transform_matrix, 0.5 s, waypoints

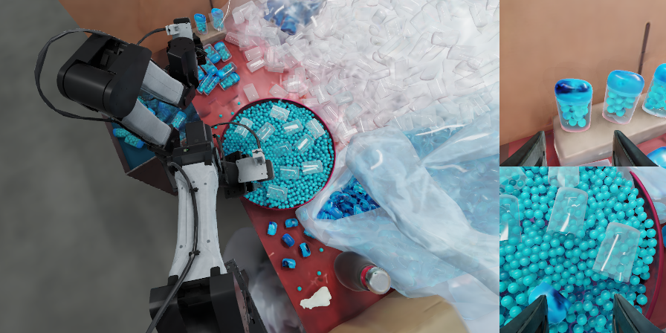R 190 36 110, 63 -22 -75, -31 -95 2, 43. L 197 520 104, 30 93 -23, 95 -31 0, 45. Camera 118 -70 723, 11 22 -97, 89 -45 0
right matrix: 0.716 -0.310 0.626 0.190 -0.220 -0.951 -0.219 0.036 0.663 0.019 -0.748 0.110; gripper: 0.043
left matrix: 0.073 0.951 0.300 0.197 0.215 -0.309 0.927 0.520 0.974 -0.004 -0.227 0.104; gripper: 0.045

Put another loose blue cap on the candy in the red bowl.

right matrix: 0.850 -0.519 0.090 0.173 -0.516 -0.855 -0.053 -0.162 0.105 -0.002 -0.995 0.095; gripper: 0.042
left matrix: 0.072 0.951 0.299 0.197 0.214 -0.308 0.927 0.520 0.974 -0.003 -0.226 0.104
